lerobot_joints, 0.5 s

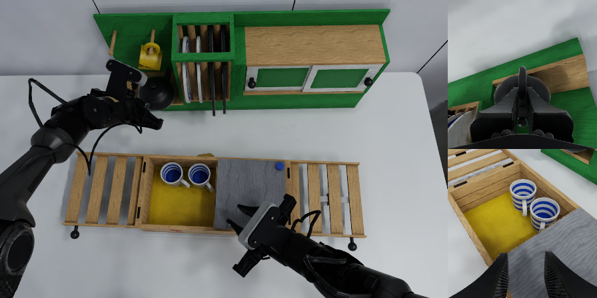R joints 48 88 -25 2 -26 -6, 243 -32 131, 54 64 -55, 76 -65 0, 28. L joints -12 121 -84 -27 25 40, 506 163 102, 50 -29 -82, 50 87 -1, 8. Camera 137 -3 799, 35 -1 -94, -5 -100 0
{"right_j1.pos": 47.9, "right_j2.pos": 87.8, "right_j3.pos": -25.0, "right_j4.pos": 2.3, "right_j5.pos": -25.7, "right_j6.pos": -5.9, "right_grip.pos": 28, "left_j1.pos": -12.1, "left_j2.pos": 121.2, "left_j3.pos": -84.0, "left_j4.pos": -27.0, "left_j5.pos": 25.2, "left_j6.pos": 39.8, "left_grip.pos": 8}

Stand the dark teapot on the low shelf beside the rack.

{"right_j1.pos": 47.9, "right_j2.pos": 87.8, "right_j3.pos": -25.0, "right_j4.pos": 2.3, "right_j5.pos": -25.7, "right_j6.pos": -5.9, "right_grip.pos": 28, "left_j1.pos": -12.0, "left_j2.pos": 120.8, "left_j3.pos": -83.7, "left_j4.pos": -27.8, "left_j5.pos": 24.5, "left_j6.pos": 40.4, "left_grip.pos": 0}
